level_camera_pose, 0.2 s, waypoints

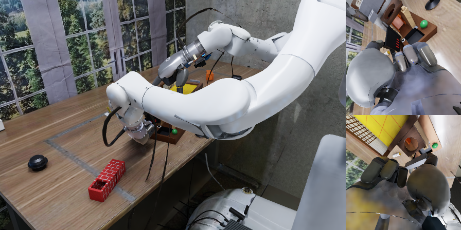R -15 408 889, 0 100 1, 91 1 -41, 74, tips -79 -119 230, -81 -209 230, -38 -144 129, -10 -143 128, 2 -156 117. L -97 469 871, 47 1 88, 1 100 -2, 20, tips -61 149 220, -61 179 222, -30 148 125, -9 148 127, 6 160 114. Camera 550, 0 48 88, 100 0 0
R496602472500600501591501459074t500500500i500500500m500500500r500500500l500500500 L476617468547501588501600498020t500500500i500500500m500500500r500500500l500500500

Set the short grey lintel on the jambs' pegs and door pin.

R496603473500600500591500459059 L475618467547502588501600498005
